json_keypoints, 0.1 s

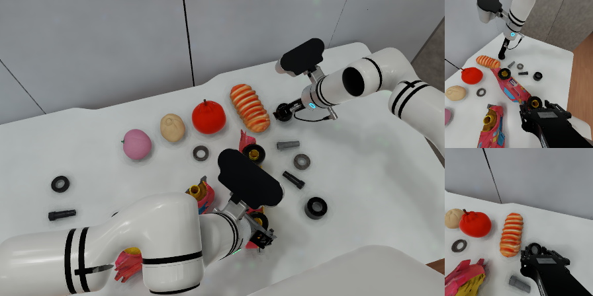R 530 -233 28, 42 12 -90, 27 -96 0, 45. L 263 -55 120, 21 -41 -89, -86 -50 3, 57. Camera 122 48 748, 43 -12 -89, -28 -96 0
{"right": {"points": [479.0, -246.8, 135.4, 521.1, -201.7, 27.4, 538.4, -264.2, 27.6]}, "left": {"points": [237.7, -5.8, 226.5, 229.4, -74.8, 121.4, 295.8, -36.1, 118.9]}}

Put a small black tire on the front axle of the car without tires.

{"right": {"points": [479.4, -248.3, 137.5, 527.7, -224.9, 29.7, 533.0, -244.2, 29.7]}, "left": {"points": [237.8, -6.0, 226.6, 228.9, -75.0, 121.4, 296.3, -35.8, 118.9]}}
